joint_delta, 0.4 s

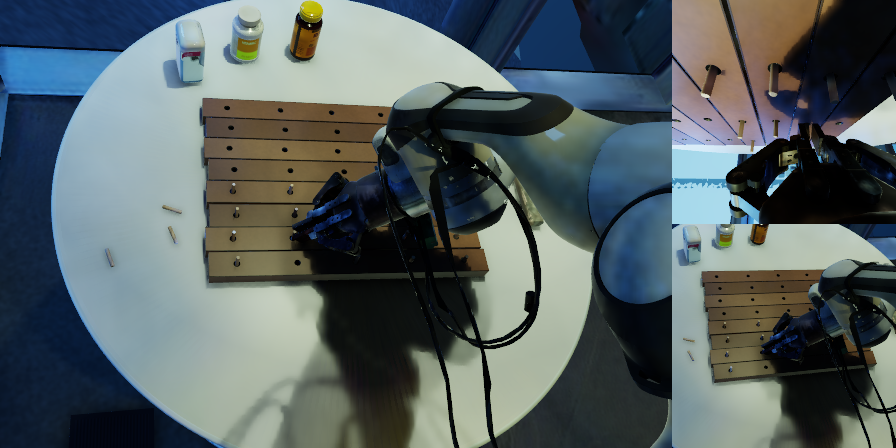R joints -42 42 32 -117 30 132 -132, 545 39 42, -6 71 -70, -100 -9 -1, 13. Camera 105 192 850, 48 -22 -85, -6 -98 21

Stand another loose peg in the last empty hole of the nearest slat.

R495469506488506483508505
